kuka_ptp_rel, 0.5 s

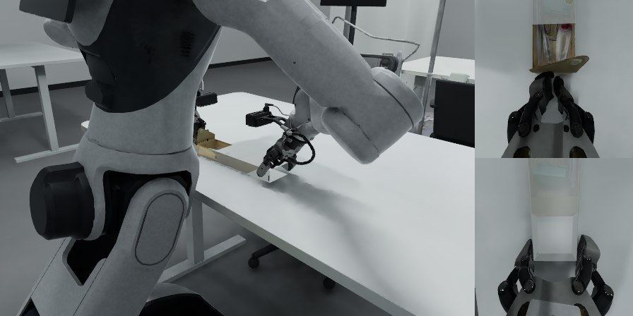R joints -59 -41 32 -111 -53 -41 47, 263 -67 19, -6 56 -83, 99 11 0, 84. L joints 95 -24 -59 -108 74 -42 -1, 232 202 21, 8 -70 -71, -99 -11 0, 0. Camera -408 -744 431, 59 72 -37, 77 -64 0

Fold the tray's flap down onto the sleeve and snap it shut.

R: PTP_REL {A1 2.85, A2 -6.88, A3 -4.71, A4 1.15, A5 0.36, A6 5.23, A7 4.39}
R: GRIP(43.8)
